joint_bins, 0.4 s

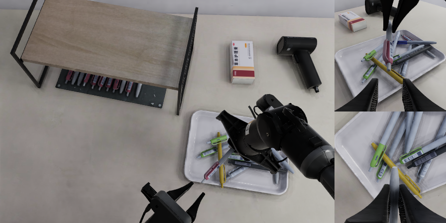R joints 25 98 -63 6 51 64, 301 -146 127, 14 16 -98, -65 -73 -21, 10. L joints -80 108 -31 -44 -54 11, 193 -51 122, 70 -62 -36, -66 -75 0, 26. Camera 81 0 877, 37 2 -93, 5 -100 0

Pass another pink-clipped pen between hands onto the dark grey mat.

128 128 128 128 127 129 0 145 137 98 132 151 141 70
